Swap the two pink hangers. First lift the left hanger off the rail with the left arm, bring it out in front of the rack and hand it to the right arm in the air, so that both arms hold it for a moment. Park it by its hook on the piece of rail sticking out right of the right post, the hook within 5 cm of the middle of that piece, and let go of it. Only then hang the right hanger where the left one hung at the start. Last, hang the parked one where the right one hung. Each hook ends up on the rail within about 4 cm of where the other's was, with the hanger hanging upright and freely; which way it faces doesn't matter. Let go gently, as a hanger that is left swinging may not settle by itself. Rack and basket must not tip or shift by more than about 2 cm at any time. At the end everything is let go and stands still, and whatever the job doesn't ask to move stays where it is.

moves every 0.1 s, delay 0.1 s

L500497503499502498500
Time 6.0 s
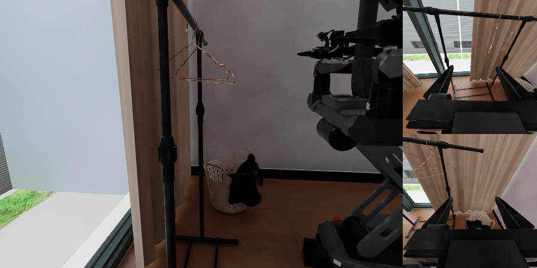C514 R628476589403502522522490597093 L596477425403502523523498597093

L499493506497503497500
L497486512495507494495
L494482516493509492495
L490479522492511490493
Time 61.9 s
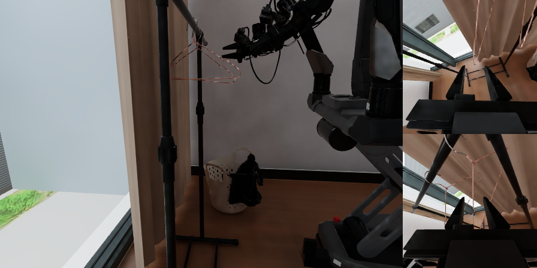C514 R524476536402512483496569573040 L546482474415552509531536588041

hold
hold
hold
hold
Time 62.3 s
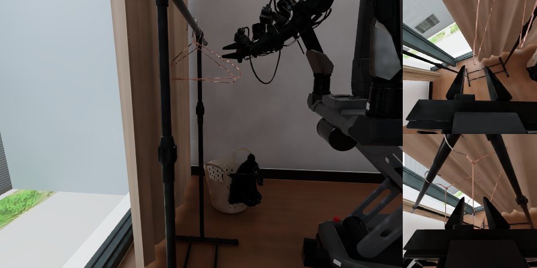C514 R524476536402512483496569573040 L546482474415552509531536588041

done
